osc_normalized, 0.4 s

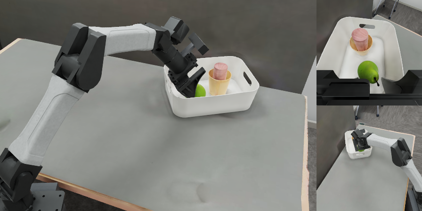R 435 376 50, 64 9 -76, 21 -98 7, 73. Camera 313 -457 688, 3 77 -64, 100 -3 0

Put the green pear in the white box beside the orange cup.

[-0.224, -0.038, 0.363, 0.020, -0.018, -0.001, -1.00]
